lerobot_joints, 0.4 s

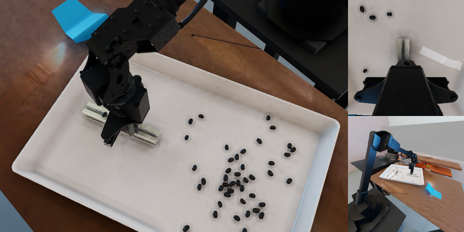R joints -4 31 -8 1 69 -119, 401 -21 35, -2 1 -100, 91 42 -2, 9. Camera 516 209 533, -31 -35 -89, -74 67 0
{"j1.pos": -3.5, "j2.pos": 31.2, "j3.pos": -8.5, "j4.pos": 0.8, "j5.pos": 68.9, "j6.pos": -119.0, "grip.pos": 16}

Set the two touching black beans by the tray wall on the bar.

{"j1.pos": -5.3, "j2.pos": 30.7, "j3.pos": -8.4, "j4.pos": 1.2, "j5.pos": 68.1, "j6.pos": -120.2, "grip.pos": 6}
